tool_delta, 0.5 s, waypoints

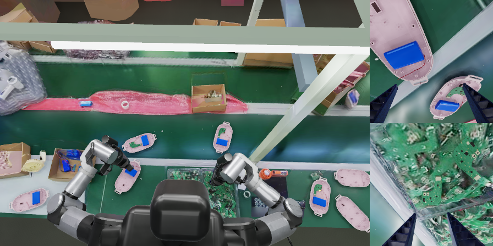R 136 1254 280, -17 98 6, -34 0 -94, 48. L -326 1262 372, 12 99 11, -68 0 74, 102. Camera 1337, -1 90 43, 100 1 0

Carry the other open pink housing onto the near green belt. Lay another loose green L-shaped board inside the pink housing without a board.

R500500500500500500501 L584426496494499463501
